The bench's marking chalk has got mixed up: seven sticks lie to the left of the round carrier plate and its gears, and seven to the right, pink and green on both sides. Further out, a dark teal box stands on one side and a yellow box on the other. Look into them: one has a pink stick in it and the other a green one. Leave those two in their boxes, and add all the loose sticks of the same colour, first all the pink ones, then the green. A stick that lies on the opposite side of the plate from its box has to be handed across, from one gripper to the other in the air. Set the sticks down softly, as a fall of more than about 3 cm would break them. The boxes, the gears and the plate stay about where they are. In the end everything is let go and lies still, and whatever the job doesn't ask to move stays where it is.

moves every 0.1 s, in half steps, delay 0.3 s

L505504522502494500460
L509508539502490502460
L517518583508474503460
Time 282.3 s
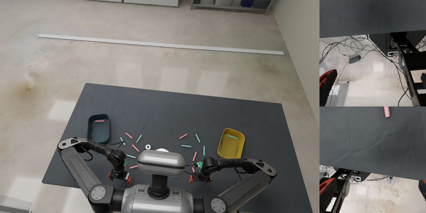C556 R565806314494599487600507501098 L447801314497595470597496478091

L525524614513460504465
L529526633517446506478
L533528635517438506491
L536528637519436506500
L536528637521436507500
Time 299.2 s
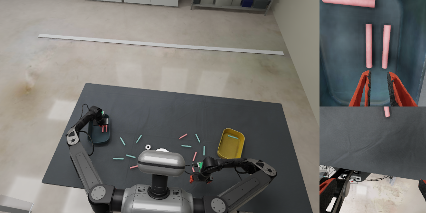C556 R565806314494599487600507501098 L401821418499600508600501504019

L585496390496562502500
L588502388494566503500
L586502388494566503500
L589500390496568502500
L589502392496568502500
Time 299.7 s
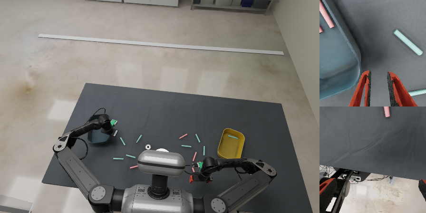C556 R565806314494599487600507501098 L426817389502600506587501450019

L593504391496566502500
L599510391496564502500
L601514390496560502500
L590528404496548499500
L582538415497538494500
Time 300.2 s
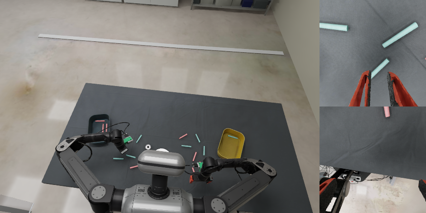C556 R565806314494599487600507501098 L446818365503600503552501415019

L547542446498522496500
L524540467498512498500
L507524491
L499510496
hold
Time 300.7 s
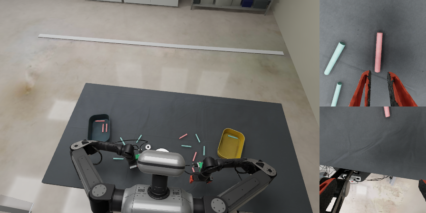C556 R565806314494599487600507501098 L462827348506600500527498404019

hold
hold
hold
hold
hold
hold
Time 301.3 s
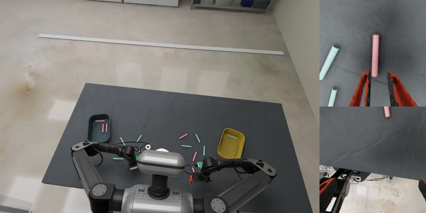C556 R565806314494599487600507501098 L462828348506600500526498404019

L499520504501500504511
L499538504501500506511
L501554496499500504507
L501558494
L501546494
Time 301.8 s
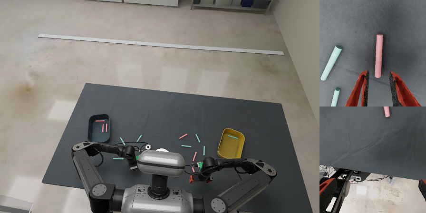C556 R565806314494599487600507501098 L461831349503600501526500404029

L503532494
L506514497
L508506497
L508502497
L508500497
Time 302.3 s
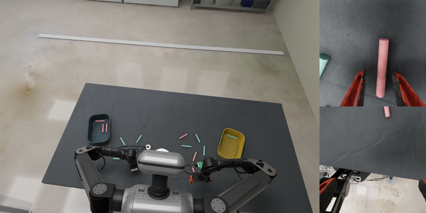C556 R565806314494599487600507501098 L460840349501600500526500403030

L508500497
L508500497
L504500498
hold
hold
hold
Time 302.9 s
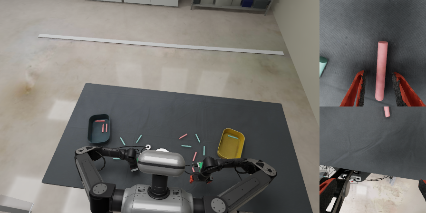C556 R565806314494599487600507501098 L461840349502600500526500403030

hold
R508508513502500500460 L500500500500500502470
R516514528502500500460 L500500500500500502470
R533532556506500497460 L500500500500500502484
R547546581509500495466 L500500500500500500492
R554558590513500492478 L498476500500500500492
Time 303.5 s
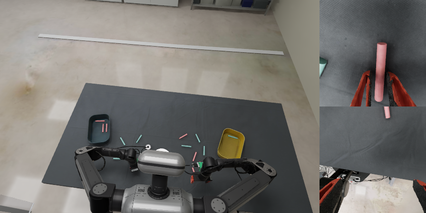C556 R566807316494599487600507503065 L462840349502600500526500403009

R556566592513500492491 L496450502500500498492
R548568575509500493500 L474414530502486500492
R540566557505502495500 L447392557506472503492
R520554530 L417408589508458503492
R508544513 L400436602506450501492
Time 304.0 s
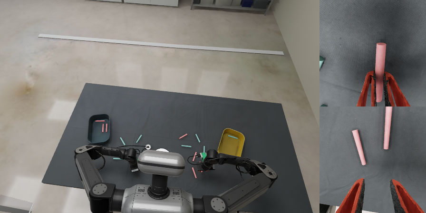C556 R579821340500600500600500505031 L460830349503600498531497405009

R500524502 L383464612506440501492
R498512498 L383480612506434501492
R498504498 L383490610506432499492
L385492610506432499492
L385494610506430499492
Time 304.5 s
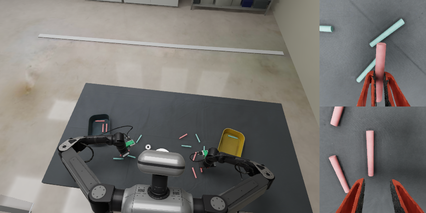C556 R582827343500600500600500504031 L439819371501600503566501425009

L387494611506430499492
L389494609506436499492
L391492611506440499492
L399502610506446499492
L405510611506452499492
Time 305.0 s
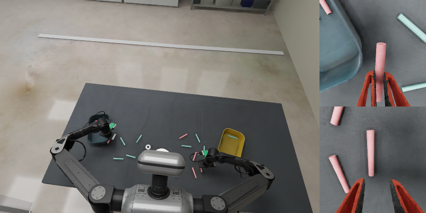C556 R582828343500600500600500505031 L410819397499600506596503474009

L425540592504466498492
L445566576504478498492
L479582541502490500492
L504586514
L513562504
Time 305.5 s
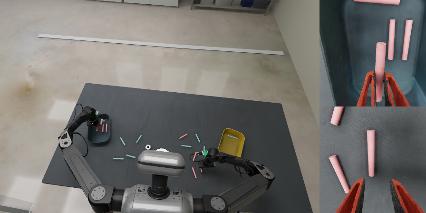C556 R581828343500600500600500505031 L386824421497599510599502510009

L509542505
L505518505
L505506505
L502500504
hold
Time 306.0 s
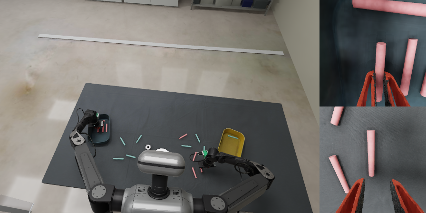C556 R581828343500600500600500505031 L386838422496600509599503511009

L502500504
hold
hold
hold
hold
R492518501 L500500500500500500514
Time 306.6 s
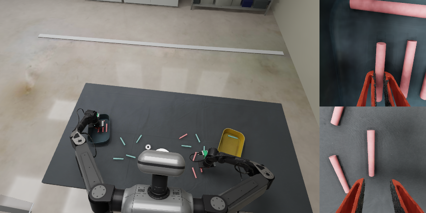C556 R581828343500600500600500505031 L386838423496599509599503511009

R484534504 L500500500500500498511
R484550500 L500478500500500500508
R488558498 L500458500
R493548493 L496422499
R495534493 L484392500
R497516494 L482406500
R500506498 L484434498
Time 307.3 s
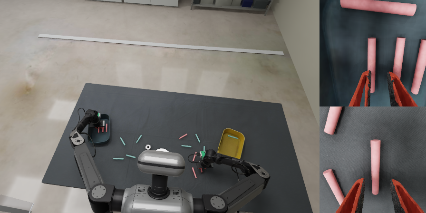C556 R580838344500600501600500504031 L389833422498600509599502510019

L489470493
L491488493
L491496493
L491498493
L491498493
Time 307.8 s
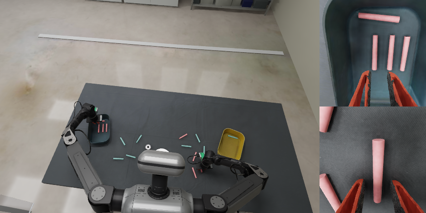C556 R579840344500600500600500505031 L388819424497599511599502511019

L493496493
L493498495
L494498497
hold
hold
hold
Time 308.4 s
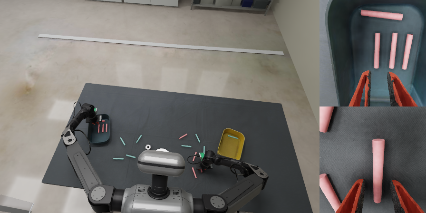C556 R579840344500600500600500505031 L387819423497600509599502511019

hold
R498500500502500500470 L521496491499500496517
R498500500502500500470 L542490482499502492517
R500500498500500500483 L580480465500506482510
R500500498500500500493 L607472454499506474500
R496478501500500500493 L620468448500510466500
R492454501500500500493 L624468448499510462500
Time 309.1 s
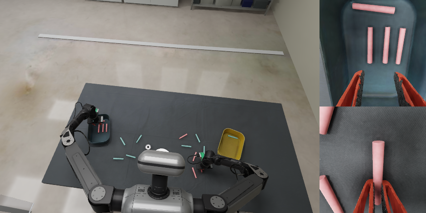C556 R580840344501600501600499505008 L395818419503600508599497510035

R456420516502502512493 L627468449501510458500
R424398536505504522493 L629468449500512456500
R390408552507504535493 L628468447498512454500
R367426561508504543493 L630470447498512452500
R356450557506506548493 L630470447498510452500
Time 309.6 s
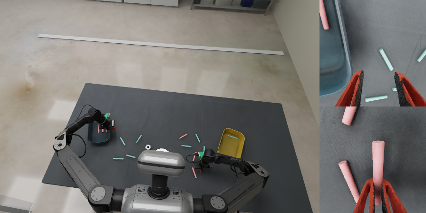C556 R572829344493600498600507502008 L427810404536593503593464502036

R354464557507508552493 L630474443496510454500
R351472551505508554493 L632478443499510458500
R351478547501508554493 L636482444499510460500
R350482541500506550493 L638490446498510466500
R350486537500506548493 L637498450496508472500
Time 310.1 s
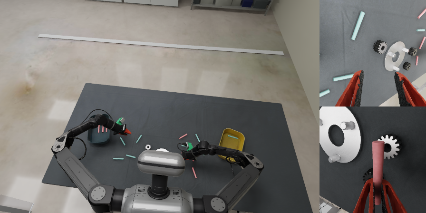C556 R537816358451587506587549498008 L458801392569572497572431495036

R357486532499502540493 L616514463498506482500
R366488527498502533493 L595528474499504490500
R398490519499500520493 L567528487
R425492510500498512493 L549522492
R460494505501498506493 L528510496
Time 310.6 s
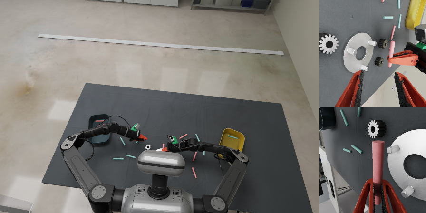C556 R502811369421561510561579494008 L486803381581558491558419493036

R484498502 L514504500
L508500503
L508498503
L506498503
L506500503
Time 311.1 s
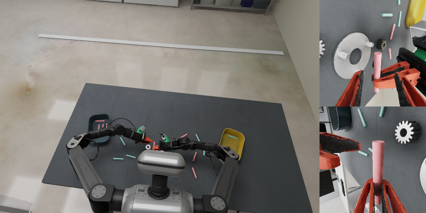C556 R494810370419558509558582494008 L490805380581558491557418492036

L506500501
L504500499
hold
hold
hold
L508510499
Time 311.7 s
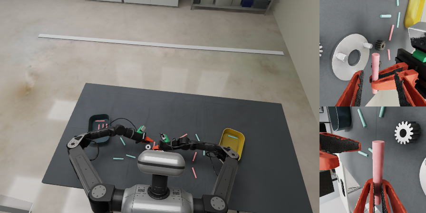C556 R494810370419558509558582494008 L491805381582557491557418492036

L516518496
L527526492
L533528494
L530520494
L522512495
L510506499
L502502502
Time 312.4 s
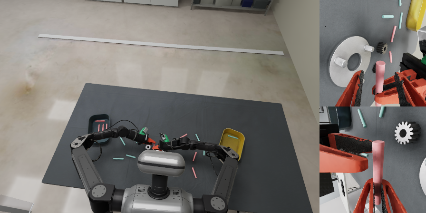C556 R494810370419558509558582494008 L497811379582557491557418493036

L500500502
hold
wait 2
L500500500500500500464
L500500500500500500464
L500500500500500500479
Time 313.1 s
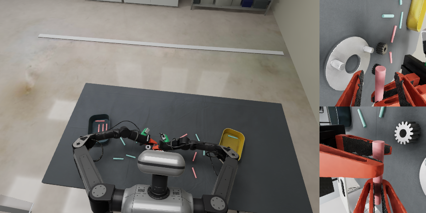C556 R494810370419558509558582494008 L498811379582557491557418493036

L500500500500500502492
L500500500500500502492
L498500500500500500492
hold
hold
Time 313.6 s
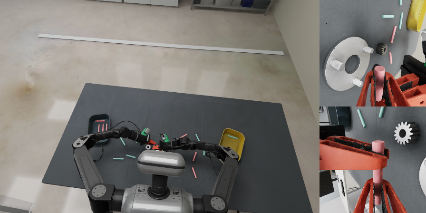C556 R494811370419558509558582494008 L498811379582557491557418493009

hold
hold
R500500500500500500523
R500500500500500500523
R500500500500500500517
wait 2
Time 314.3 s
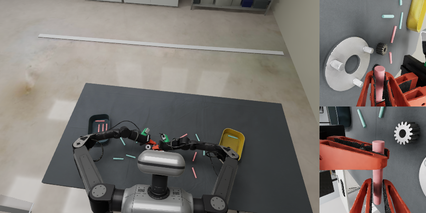C556 R494811370419558509558582494028 L498811379582557491557418493009

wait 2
R520488497
R538476495
R588484495496506482500 L478488503
R629492498494512467500 L458474505500500502492
R653506498490518451500 L406478522500496516492
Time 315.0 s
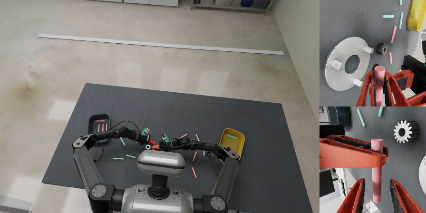C556 R498809368420559508559581493030 L498811379582557491556418493009

R661514501489522443500 L370482537501494526492
R657518498488520437500 L349496550503490536492
R653522496486520435500 L345506552501488542492
R647526495486520437500 L346510554502488546492
R642530492486520439500 L348510554500488548492
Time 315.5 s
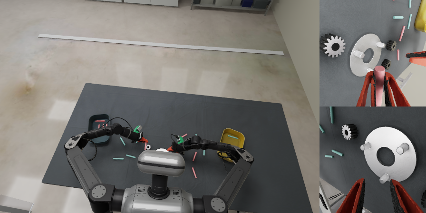C556 R534814365456590507586544474030 L473809385570571493571430495009

R626540492488516451500 L348510554501488552492
R608546492491512465500 L352508553501488552492
R574548493493508479500 L354508553502488550492
R543548488495504491500 L353510551502488548492
R517530494 L357524549499488542492
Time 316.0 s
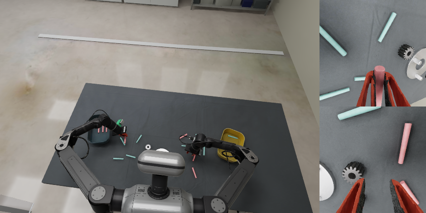C556 R564822364497600502592503460030 L435813398534594499594467503009

R507514493 L363536548499490538492
R504504498 L406568534500494528492
L446598517498496518492
L484606502497500506492
L504594501
